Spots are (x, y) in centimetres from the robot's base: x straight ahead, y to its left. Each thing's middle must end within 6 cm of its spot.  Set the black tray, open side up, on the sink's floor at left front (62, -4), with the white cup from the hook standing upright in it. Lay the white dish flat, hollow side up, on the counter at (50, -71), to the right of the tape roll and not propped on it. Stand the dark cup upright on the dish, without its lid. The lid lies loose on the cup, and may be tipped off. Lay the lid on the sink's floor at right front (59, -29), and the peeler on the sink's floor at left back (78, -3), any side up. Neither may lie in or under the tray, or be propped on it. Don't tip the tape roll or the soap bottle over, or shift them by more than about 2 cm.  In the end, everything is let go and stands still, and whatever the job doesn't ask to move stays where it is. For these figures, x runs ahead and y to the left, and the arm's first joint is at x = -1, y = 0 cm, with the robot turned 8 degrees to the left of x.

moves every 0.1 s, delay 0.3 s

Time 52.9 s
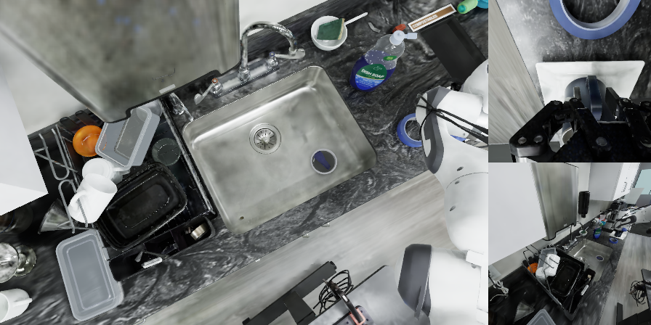C576 R664726348535593512467500594040e592634235

R499497499
R499498498
R499498498
R499499498
R499499498
R499500497
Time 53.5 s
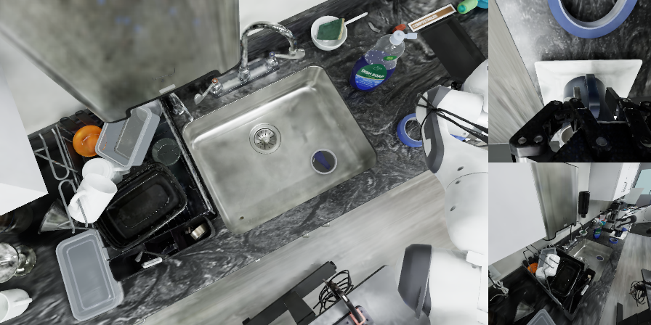C576 R663725348535593512467500594040e592634235

R499500497
R499500497
R499500497
R499500497
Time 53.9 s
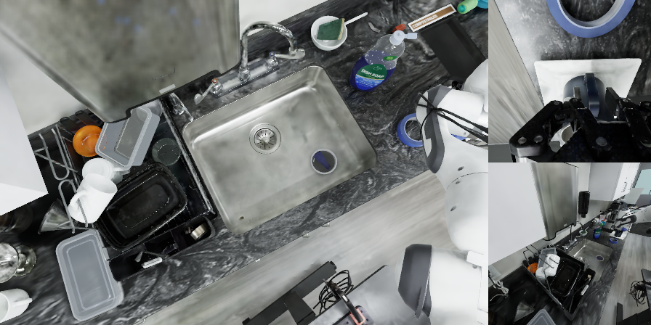C576 R663725348535593513468499595040e592633235

R500500497
R500500498
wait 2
R498492498
R495485498
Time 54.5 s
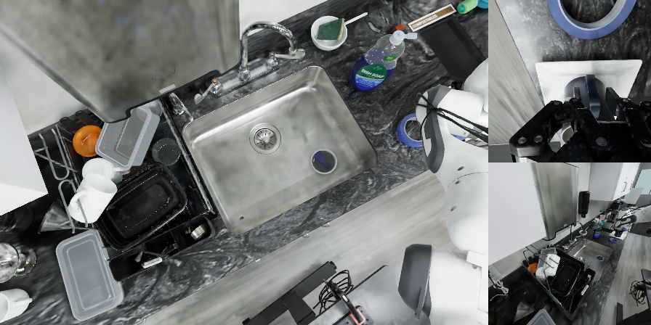C576 R663725348535593512468500595040e592633235

R487469495
R480455491
R462449481500499500500
R446447471
R433451462500499501493
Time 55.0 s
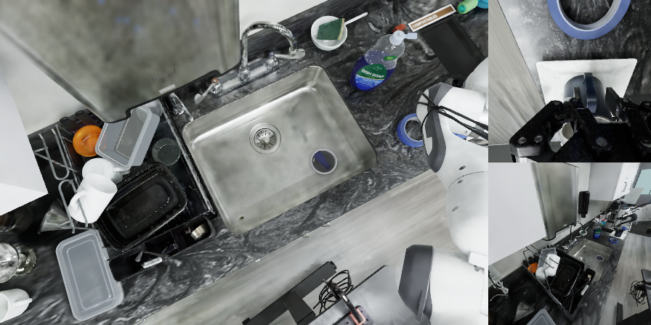C576 R661721348535593512468499595040e589628234

R426454458501498501493
R424460455502498502490
R425463454502498502495
R426468455503498502500
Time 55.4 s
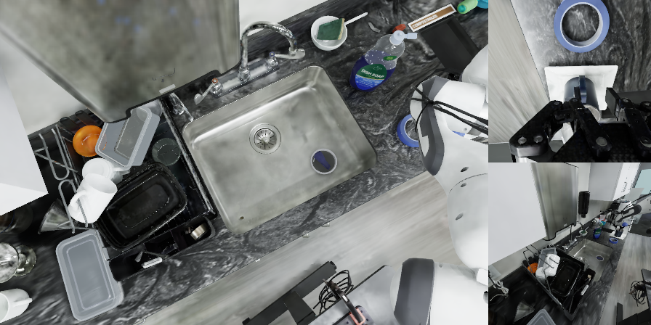C576 R643704341534593512467500595034e577609228

R427470457503497501500
R426474459504497501500
R426477461505497501500
R425480463505498501500
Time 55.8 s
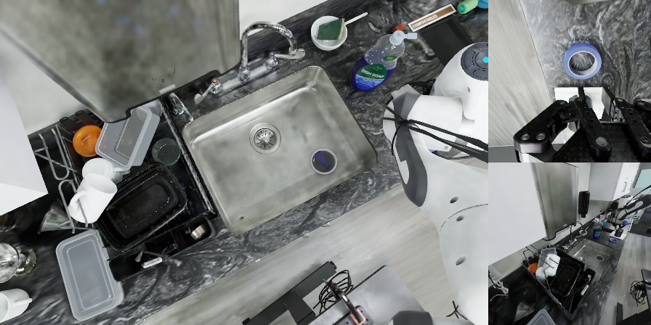C576 R621695330532594511466501594029e567592216

R425481464506498502500
R425482466506498502500
R425481468506498502500
R425480469506498502500
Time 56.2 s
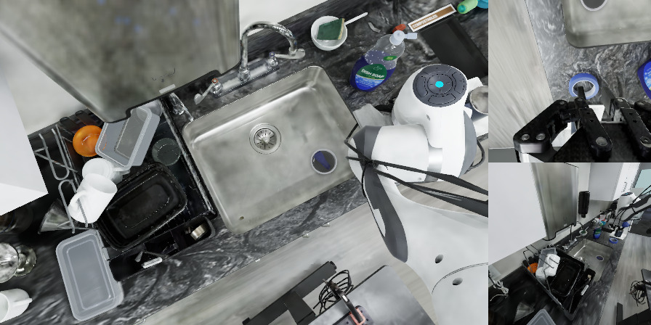C576 R597690317531594511465501594029e561580202

R426479469505498502500
R426478469505499502500
R425478469504499503500
R424477470504499503500
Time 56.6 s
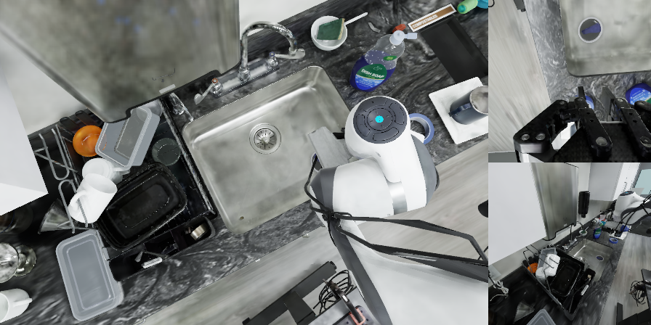C576 R571688305529595514463498593029e561573189

R424477471504499502500
R424477472504499502500
R424478473504499502500
R424479474504500502500
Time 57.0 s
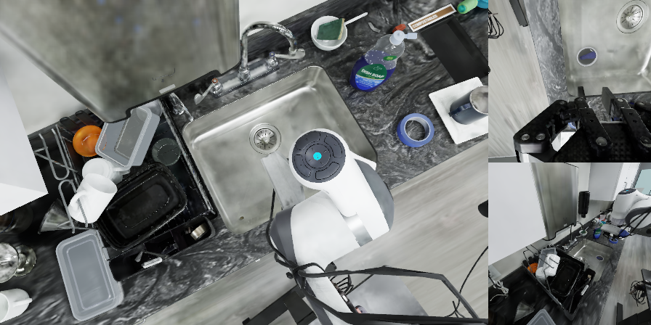C576 R547685292527595515461496592029e562569181

R424480475505500502500
R424483476505500501500
R423484476504500501500
R422488476504500501500
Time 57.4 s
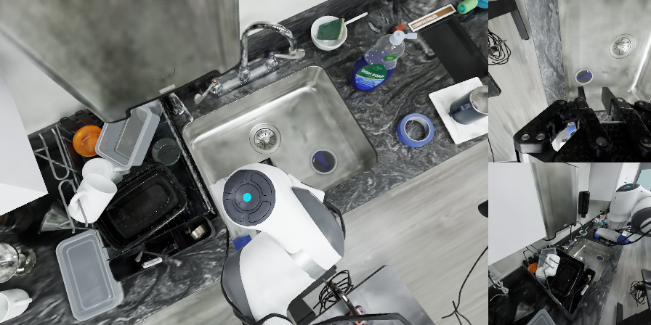C576 R522681280524596516460494591029e562568176

R421492476504500502500
R419498474503501502500
R418504473503501502500
R416508472502501502500
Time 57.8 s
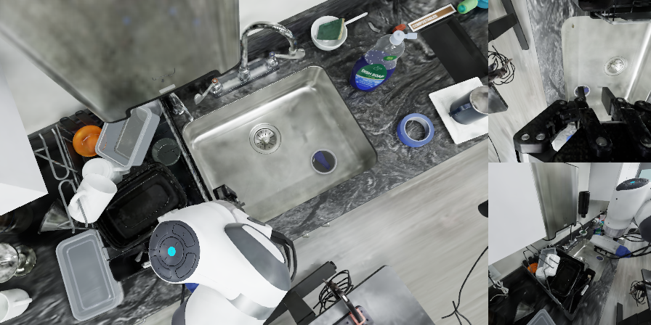C576 R500679266523596519458492590029e559568173

R415510472502501502500
R418511474502501502500
R420510476502502502500
R428509481501502503500
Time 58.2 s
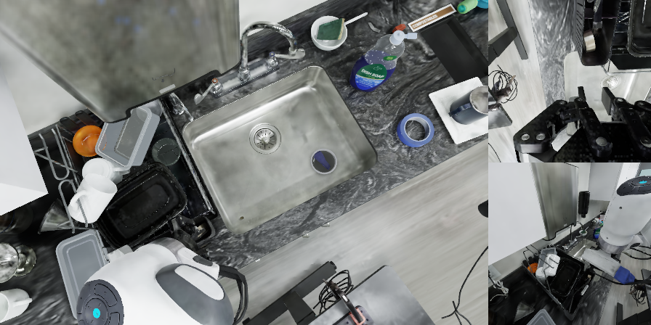C576 R478681252521595521456490589029e552569171

R433508485501502503500
R443506491
R449505494
R458504498
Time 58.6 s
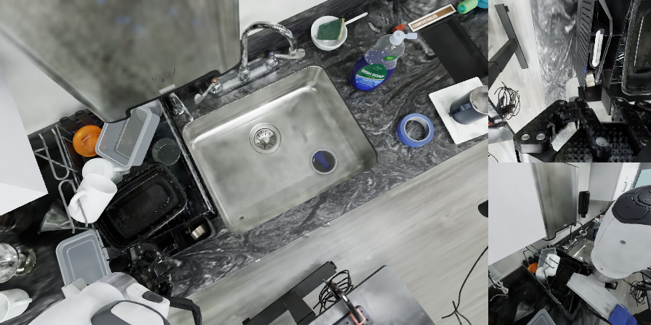C576 R459684239519595523455488589029e543573171

R464503501
R472502505
R478501508
R482500509
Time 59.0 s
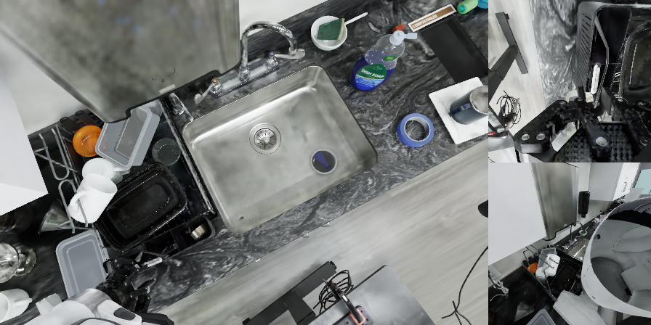C576 R449686234519595524455487588029e537576171

R483499509
R485499509
R487498509
R491497506
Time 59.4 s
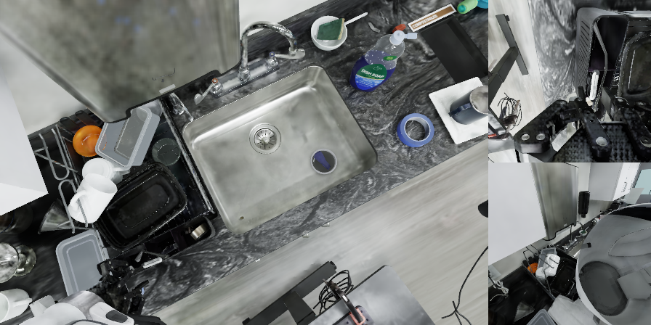C576 R446687233519595523456487589029e534577171

R495497503
R498497500
R501498498
R502499498
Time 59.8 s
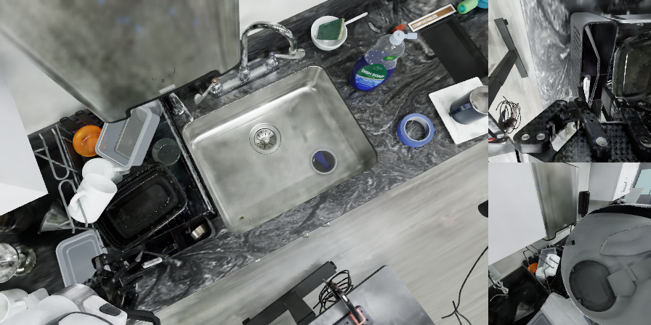C576 R442687236518596523458486590029e532579172

R502499498
R503499499
R503499499
R503499499
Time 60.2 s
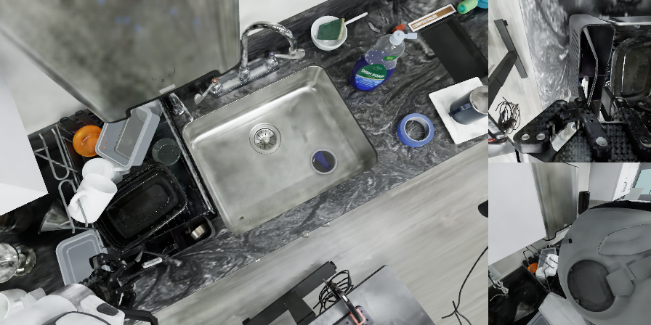C576 R442686236518596523458486590029e531579172

R503499499
R502499499
R502499499
R502499499
R502499499
R502499499
R502500499
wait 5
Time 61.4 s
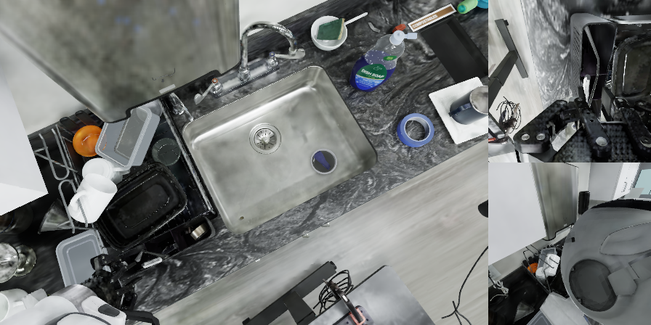C576 R442686235518596523458487590029e532579172

R498507501500498500500
R498513502500497500500
R498526504500496501500
R497538507501495501500
R498541509501496501500
R498540511502498501500
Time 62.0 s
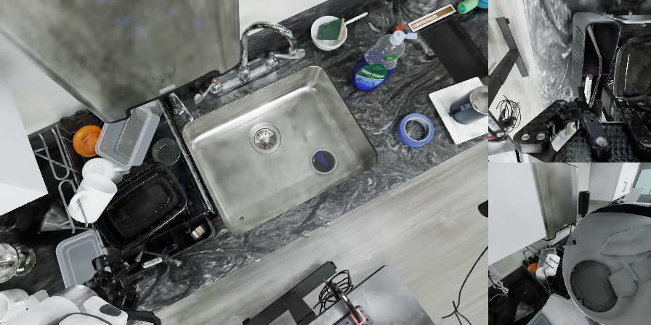C576 R443687235518596523456488589029e532579172

R497531511
R496522511
R495514509
R494509508
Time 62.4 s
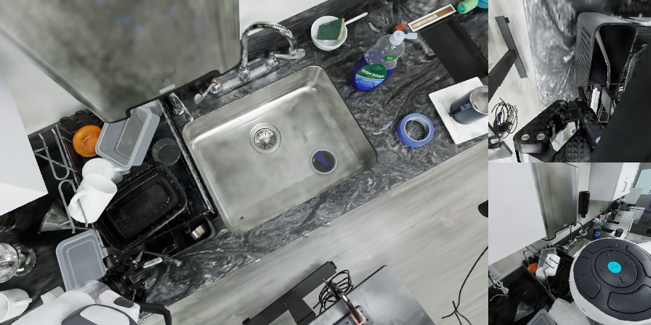C576 R445697236518596522454488588029e530581173

R494506507
R493505507
R494505507
R494505507
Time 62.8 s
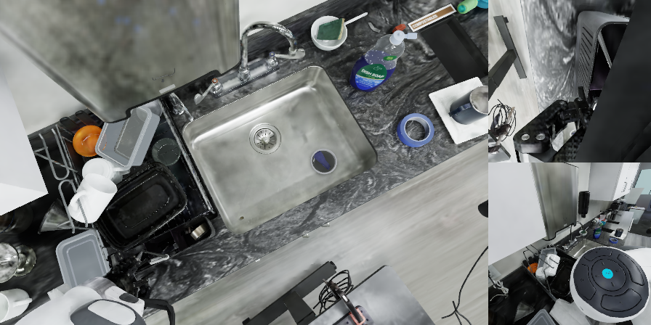C576 R445700236518596522453488588029e529582174

R495505506
R496505505
R497503503
R497501502
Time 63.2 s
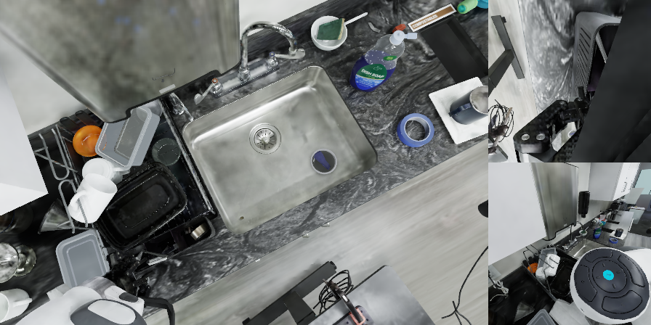C576 R444701237517596523452487587029e529582174

R498499502
R498498502
R498498501
hold
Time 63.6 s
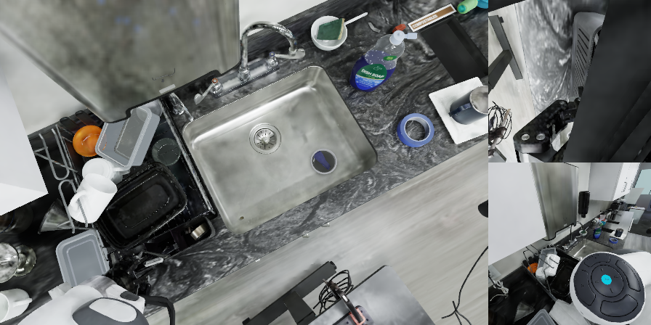C576 R444702238516596524453486587029e528583174

hold
hold
hold
hold
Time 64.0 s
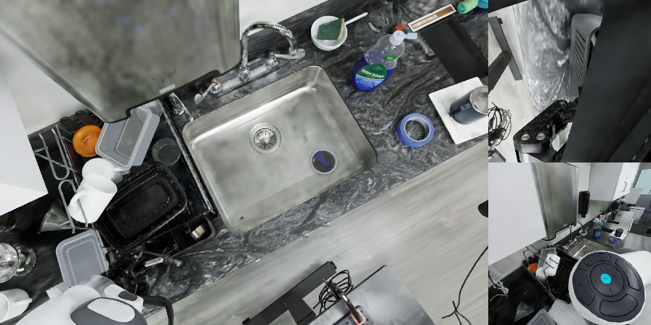C576 R443702238516596524453485587029e528583175

hold
hold
hold
hold
R502499500
R502499500
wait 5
R500500499499499500470
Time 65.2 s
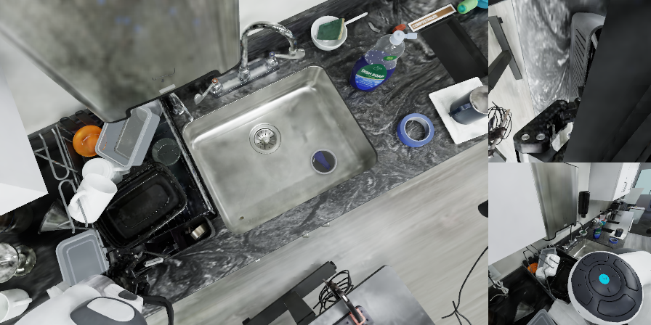C576 R443702238517596524453486587029e527583175

R500500499499499500470
R500500499499499500474
R500500499499499500483
R500500499499499500491
R500500498499499500492
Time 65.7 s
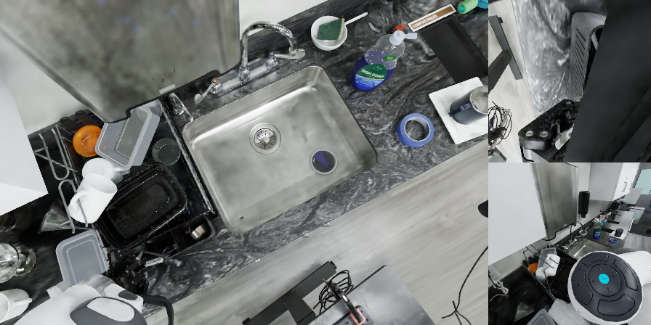C576 R443702238517596524453486587013e527583175

R500500498499499500492
hold
hold
hold
